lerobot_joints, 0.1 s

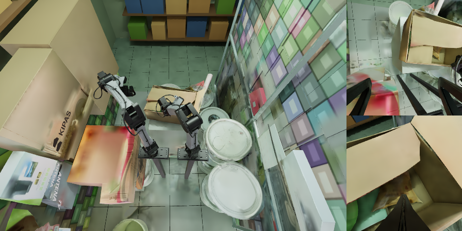R joints 36 99 51 -20 46 62, 346 -29 1036, 64 -42 -65, -56 -83 -2, 0. L joints 41 103 109 -85 27 37, 319 315 1219, 43 -23 -87, -3 -97 24, 98. Camera -313 -41 2060, 49 4 -87, 5 -100 -2
{"right_j1.pos": 36.4, "right_j2.pos": 98.7, "right_j3.pos": 50.8, "right_j4.pos": -19.8, "right_j5.pos": 45.8, "right_j6.pos": 61.7, "right_grip.pos": 0, "left_j1.pos": 41.4, "left_j2.pos": 103.0, "left_j3.pos": 109.1, "left_j4.pos": -85.4, "left_j5.pos": 27.3, "left_j6.pos": 37.3, "left_grip.pos": 100}

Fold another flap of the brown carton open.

{"right_j1.pos": 36.9, "right_j2.pos": 106.6, "right_j3.pos": 51.4, "right_j4.pos": -6.4, "right_j5.pos": 42.2, "right_j6.pos": 50.0, "right_grip.pos": 0, "left_j1.pos": 41.4, "left_j2.pos": 103.0, "left_j3.pos": 109.1, "left_j4.pos": -85.4, "left_j5.pos": 27.3, "left_j6.pos": 37.3, "left_grip.pos": 100}
